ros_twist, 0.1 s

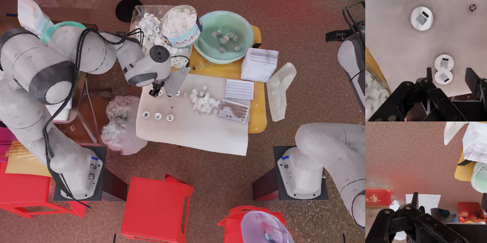R 352 -524 396, 48 2 -88, -3 100 1, 87. L 335 138 62, 11 10 -99, -88 47 -6, 51. Camera -265 11 1217, 36 2 -93, 0 -100 -2

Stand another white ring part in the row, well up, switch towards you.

right_twist: {linear: {x: 0.000, y: 0.000, z: 0.000}, angular: {x: 0.00, y: 0.00, z: 0.00}}
right_gripper: {position: 0.087}
left_twist: {linear: {x: 0.002, y: -0.001, z: -0.017}, angular: {x: 0.00, y: 0.00, z: 0.00}}
left_gripper: {position: 0.051}
